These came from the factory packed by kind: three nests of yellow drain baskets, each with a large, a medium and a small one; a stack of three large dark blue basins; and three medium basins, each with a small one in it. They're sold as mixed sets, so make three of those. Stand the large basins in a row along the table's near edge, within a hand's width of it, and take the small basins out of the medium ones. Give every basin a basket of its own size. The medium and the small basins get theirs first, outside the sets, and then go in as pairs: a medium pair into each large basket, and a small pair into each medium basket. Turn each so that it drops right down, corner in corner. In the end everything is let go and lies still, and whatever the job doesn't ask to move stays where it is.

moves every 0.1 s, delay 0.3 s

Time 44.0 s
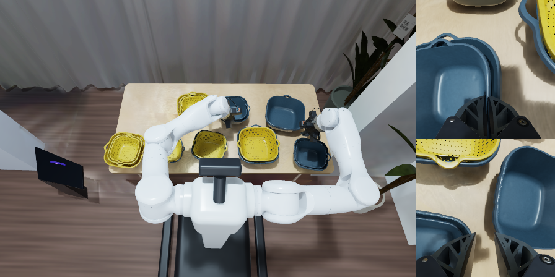C562 R619773404482594530505471596021e627709306 L537790433542587526505527404002e450724365

R483503493500495500500 L493460502
R480503491500495500500 L484466502
R477503490501494499500 L475472502501501501498
R476504490500493499500 L466483501
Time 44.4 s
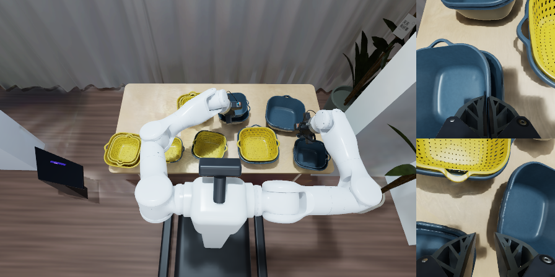C562 R613774402481594529498470595021e627707304 L535776433542587526505527404002e445718367

R475505489500493499500 L464489501
R474504490500494499500 L463496499
R476504489500494499500 L463497499500500501498
R475504490500493499500 L463498499
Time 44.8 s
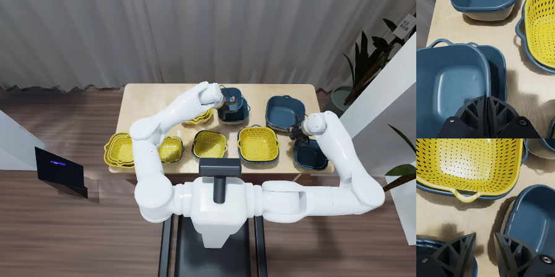C562 R604775399480594529490469595021e628706303 L525769433542587526504527404002e438713366

R476504489500493499500 L463499500500500502498
R474504490501494500500 L463499499
R475504490501494499500 L463499499
R475504489500493499500 L462499500
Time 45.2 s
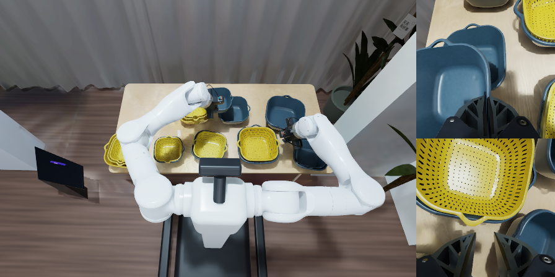C562 R594776396479594527481469593021e628706303 L511768433541587526503527404002e427712362

R474504489500493500500 L462500499501500502498
R474504490500494500500 L462500498
R474504490500494499500 L462500498
R473503490500493499500 L462499499
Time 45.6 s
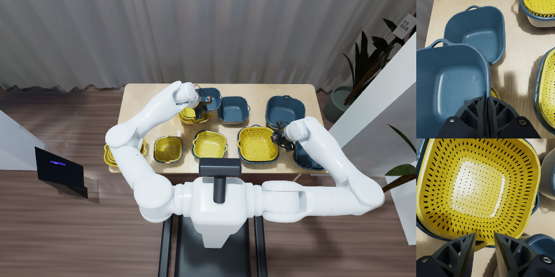C562 R584777393478594527472468590021e628707303 L497768433540588526503527404002e418710358

R473503490500493500500 L462500499500500502498
R474503490500493500500 L462500499
R474503490500493499500 L462499499
R473503490501494499500 L461499499
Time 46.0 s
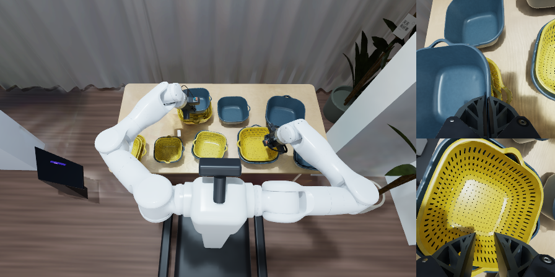C562 R574778390478594526463468587021e627711305 L482768432539588526502528404002e410708352

R473503490501493500500 L461499499500500502498
R474503489500493500500 L462500499
R474503489500493500500 L462499500
R473503489500493500500 L461500499
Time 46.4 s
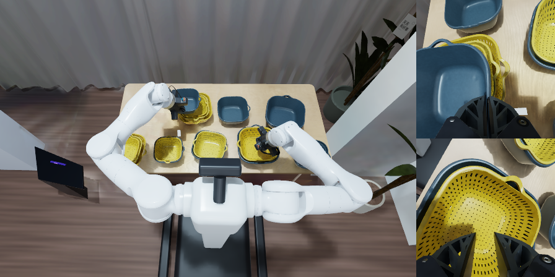C562 R564779388477594525455467583021e625717308 L468768432539589526500528404002e405707347

R473503489500493499500 L461500499500499502498e492502489
R473503490500493499500 L462500499e494502490
R473503490500493500500e494504515 L464500498
R473503489500493500500e495501515 L462501498
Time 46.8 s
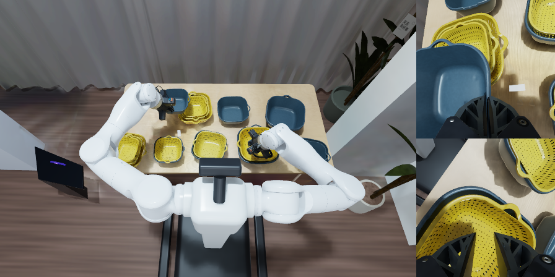C562 R552780384476594524446467577021e622722312 L451768432537589526499528404002e400705342

R474503489500492499500 L462501498500500501498
R474503489500492499500 L464506498
R474503489500493499500 L464510499500499502498
R474504489500493499500 L468518498
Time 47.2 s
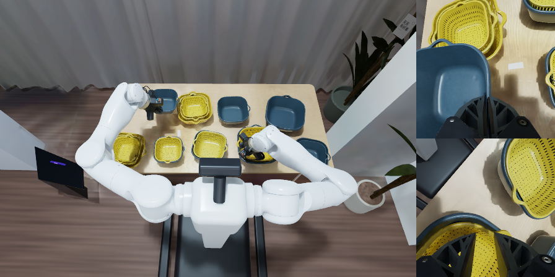C562 R543781381475594523440467573021e619726316 L439768432537590526499528404002e398705339

R476504489500493499500e493498518 L475523497
R485503492500495499500e498490515 L485518497
R487502494500495499500 L492517498
R484502493500495499500 L496517500
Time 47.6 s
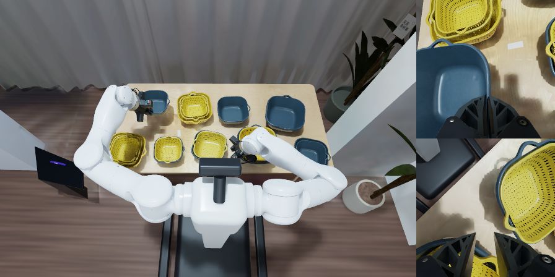C562 R533781378475594521433467566021e615731322 L426773432535590526498529404002e397706337

R484503492500496499500 L498519499
R487503493500496499500e497492513 L499516499
R490503493500496500500e499488513 L499513499
R494502496500497499500 L499510500
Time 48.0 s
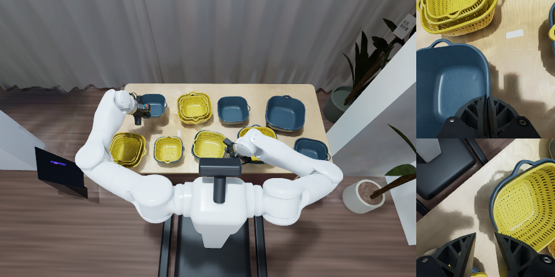C562 R526782377475594521429467562021e612730328 L423780432535590526499528404002e398708337

R495503495 L499508500
R494503496499498499500 L500508500
R495503495499497499500e499489510 L499509499
R494503496e500487511 L499509499
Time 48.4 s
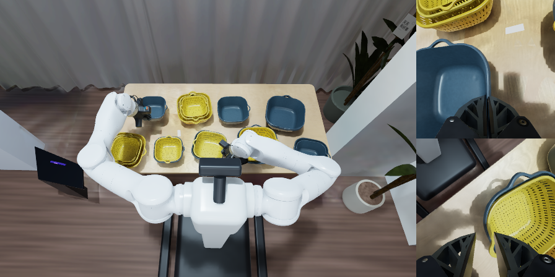C562 R522782375474594520426467559021e611729332 L423784432535590526499528404002e398709338

R499503498 L499505500
R500502498 L500502500
R502502498
R502502498
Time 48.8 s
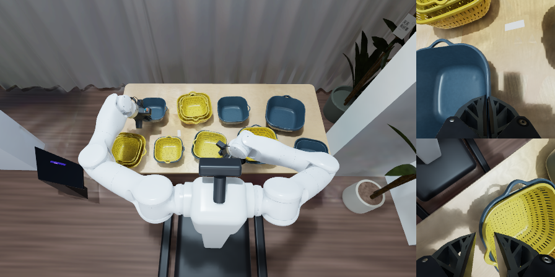C562 R519782375474595519425467557021e610727335 L422787431535590526499528404002e399710338

R502503498
R502503498
R501502499
hold
hold
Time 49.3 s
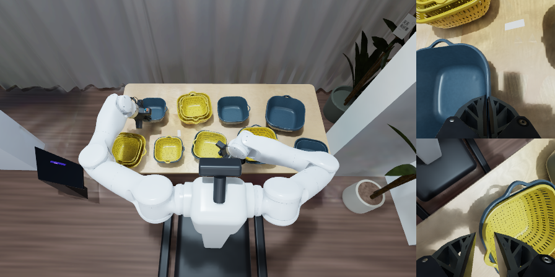C562 R519783374474595519425468557021e610727335 L422787431535590526499528404002e399710338

hold
R500506502501498499500 L501503501501499501498
R501513505501497498500 L502506501502497501498
R499515504 L501512498
R498514502 L499516497
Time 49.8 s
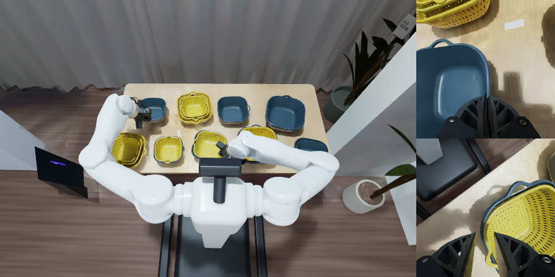C562 R519783374474595519424468557021e610727335 L422788432534590526499528404002e399710338

R496514501e497496506 L498514498
R496514501e497496507 L500510499
R498511502 L500505500500500500514
R498508501 L500503500500500500510
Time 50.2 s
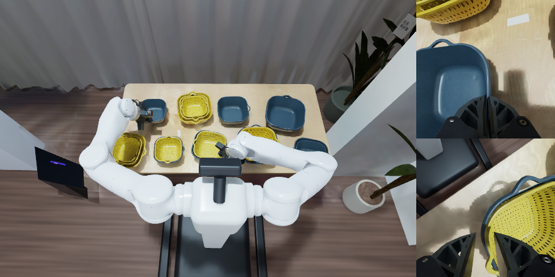C562 R519789376475595519423469555021e609728336 L423792432533590528501530405002e399711337

R498505500500499500478 L496492496500500500506
R498503499500499500478 L492482493
R499501499500499500491 L488475489
Re500494504 L487473487
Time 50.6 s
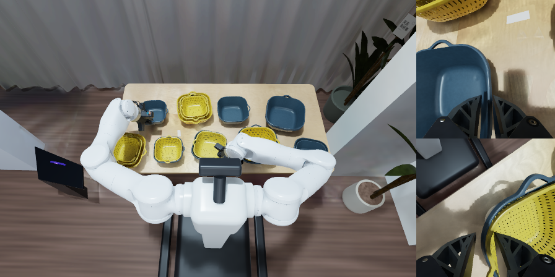C562 R518793377475595519422469555015e608727338 L423793431534590528500530405012e399712337

R500486499e501489507 L487478484
R501471499 L489482483501498500500
R498474502 L493490488
R500474503 L494494489
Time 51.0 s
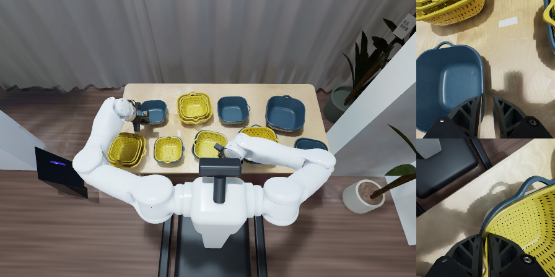C562 R518792377475595518422469554004e608726338 L419785427534590528500530404012e395708332

R503468501 L495495486
R503462504e505475507 L492495484500498500500
R512466504501498500497e512472499 L491497480
R522471506502497500497 L492498476500498499500
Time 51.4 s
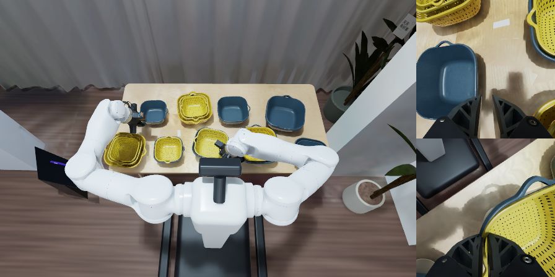C562 R519782376476595518422470555004e609721339 L416781421533590529501530405012e392705326

R528481506501498501497 L491499474499497499500
R531488505501498501497 L491501474
R533494505501498500497 L491501474500498500500
R532497504500497500497 L491501473
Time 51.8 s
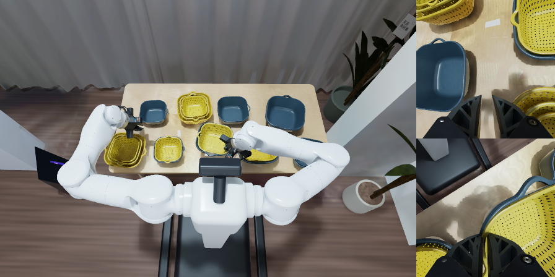C562 R525770377475595517420470552004e615713337 L414780414533589530504531405012e389702318

R532499503500497501497e517483471 L491501472499498500500
R533500504500498501497e515484470 L491501473
R534500504500498500497 L491500474500497500500
R533499504500498501497 L491500474
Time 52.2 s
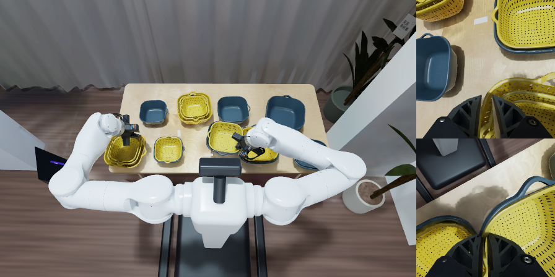C562 R540768378473595516417469547004e623707323 L410780403533589531506531405012e386697308

R533499504500498501497 L491501473
R533499504500498500497 L491501473499498500500
R533499504500498501497 L491500473499497500500
R533499504500498501497 L492500473
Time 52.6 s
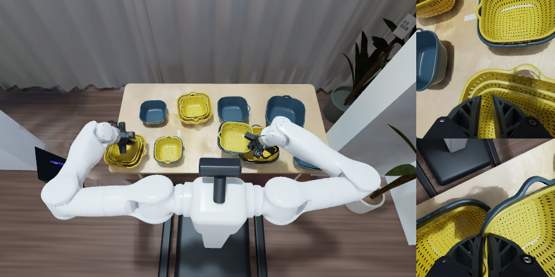C562 R553768378473595515416469543004e627702313 L407780394532589532508531405012e386693300

R533500504500498501497 L492500474500498500500e504480483
R530499504500498501497 L492501476500497499500e505480486
R519499503 L494502481
R515499503500500501497 L494501482
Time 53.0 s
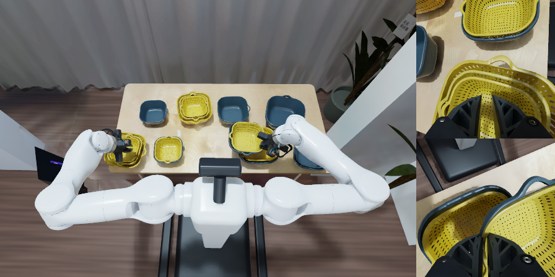C562 R567768379472595513414469539004e628698304 L404780385531589533510531406012e387688293

R515499502500498501497 L495500482500499500500
R516500502 L493501482
R511500502 L495500485499498500500
R509499502500499501497 L496500488
